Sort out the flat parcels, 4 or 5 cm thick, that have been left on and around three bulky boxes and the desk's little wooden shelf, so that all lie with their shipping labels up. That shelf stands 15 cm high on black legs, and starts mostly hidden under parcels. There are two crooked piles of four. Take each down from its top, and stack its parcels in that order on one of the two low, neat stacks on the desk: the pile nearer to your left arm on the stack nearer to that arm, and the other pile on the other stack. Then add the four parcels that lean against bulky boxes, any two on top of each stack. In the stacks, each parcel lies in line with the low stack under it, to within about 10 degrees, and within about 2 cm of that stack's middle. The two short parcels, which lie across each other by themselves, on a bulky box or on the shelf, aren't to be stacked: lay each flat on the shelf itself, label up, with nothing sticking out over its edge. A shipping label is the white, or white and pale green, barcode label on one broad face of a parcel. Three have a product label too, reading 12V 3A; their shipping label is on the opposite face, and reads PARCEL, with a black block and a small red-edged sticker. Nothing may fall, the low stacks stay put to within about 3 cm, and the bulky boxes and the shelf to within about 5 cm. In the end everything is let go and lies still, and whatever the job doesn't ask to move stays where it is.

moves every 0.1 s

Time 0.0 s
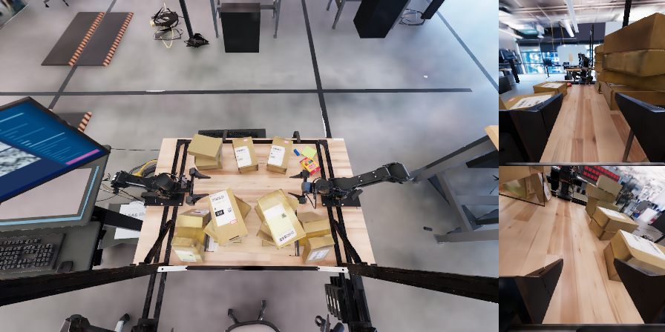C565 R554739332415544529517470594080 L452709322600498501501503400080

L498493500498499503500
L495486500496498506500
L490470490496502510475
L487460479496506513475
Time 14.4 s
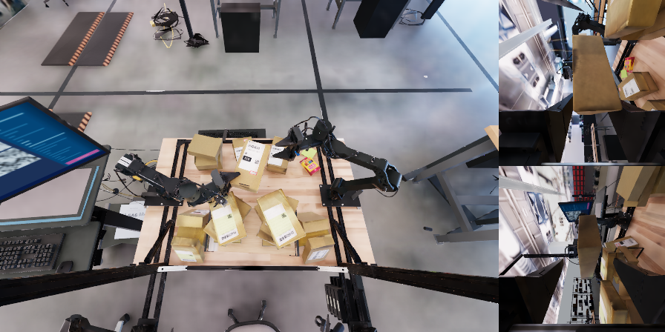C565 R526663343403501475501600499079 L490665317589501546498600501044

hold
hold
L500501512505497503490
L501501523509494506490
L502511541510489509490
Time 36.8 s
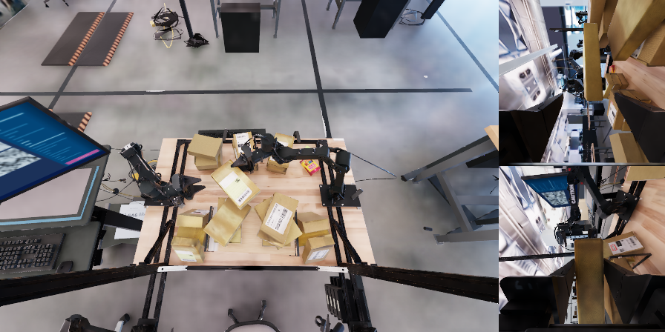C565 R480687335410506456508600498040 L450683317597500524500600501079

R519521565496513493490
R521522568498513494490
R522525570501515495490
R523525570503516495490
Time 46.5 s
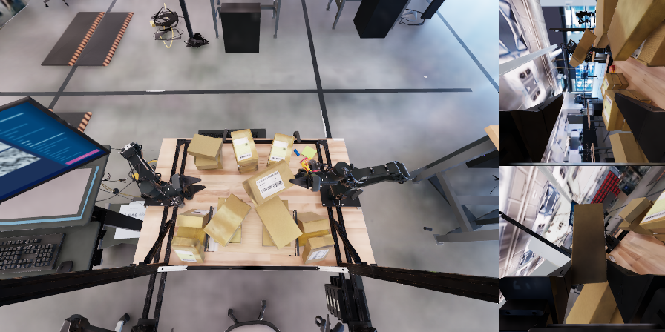C565 R540677316400496497495583555043 L450683317597500524500600501079

R504497548541532491490
R506504544542528483490
R507507540541526478490
R508509537540523473490
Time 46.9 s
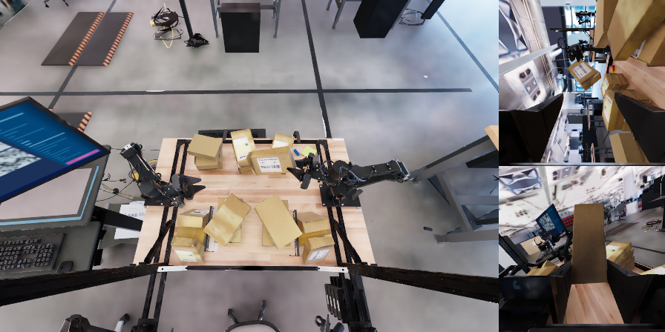C565 R542679336409509541542527587043 L450683317597500524500600501079

R508512535539521471490
R508515534537519467490
R507517532535517464490
R507519531533516461490
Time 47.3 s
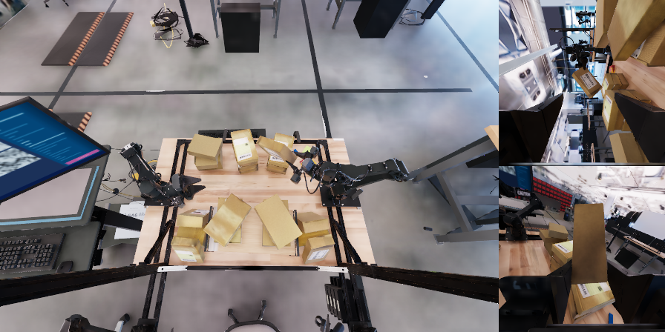C565 R546685350430520568557459571043 L450683317597500524500600501079

R506521530531515459490
R506524529528513458490
R507524528524513458490
R506524524518512464490
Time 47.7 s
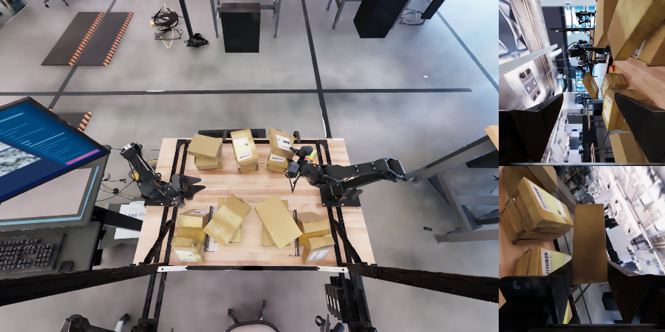C565 R548695361457525587527412539043 L450683317597500524500600501079

R505524522513511469490
R504520517508508479490
R504516513505506486490
R502508507502503494490
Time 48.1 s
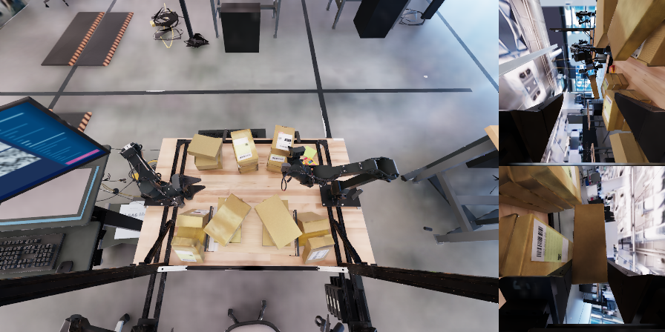C565 R550703367474526593504404528043 L450683317597500524500600501079

R501502502
hold
hold
hold
